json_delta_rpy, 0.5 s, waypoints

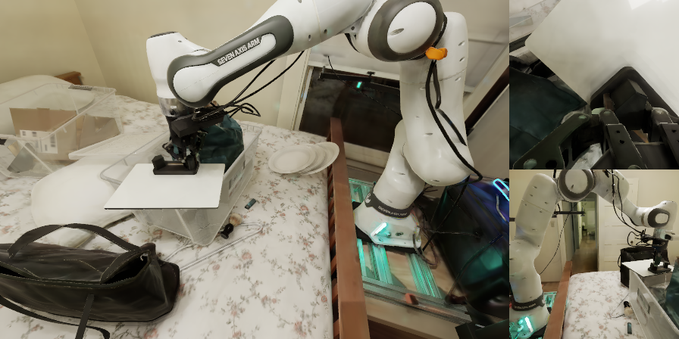R 651 113 275, -7 3 -100, 46 89 0, 26. Camera 341 569 692, 16 -75 -64, -96 -26 7

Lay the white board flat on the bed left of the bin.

{"arm": {"position": {"x": -15.6, "y": 2.9, "z": 33.7}, "rotation": {"roll": 0.0, "pitch": 0.0, "yaw": -0.2}, "grip": 0.00}}
